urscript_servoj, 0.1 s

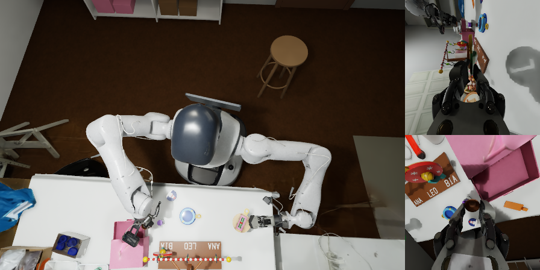R joints -108 65 121 -109 89 41 21, 461 -175 172, 42 3 -91, -20 -97 -12, 33. L joints -19 12 34 -99 105 19 69, 318 324 132, 31 -93 -19, -10 16 -98, 6. Camera 328 77 1340, -31 -8 -95, -25 97 0
servoj([-1.8934, 1.1342, 2.1123, -1.9066, 1.5510, 0.7242, 0.3585]) # right
rq_move(184) # right
servoj([-0.3235, 0.2071, 0.5957, -1.7350, 1.8267, 0.3336, 1.2018]) # left
rq_move(243) # left

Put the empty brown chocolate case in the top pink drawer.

servoj([-1.9074, 1.1585, 2.0406, -1.8516, 1.5884, 0.6845, 0.3269]) # right
rq_move(255) # right
rq_move(255) # left
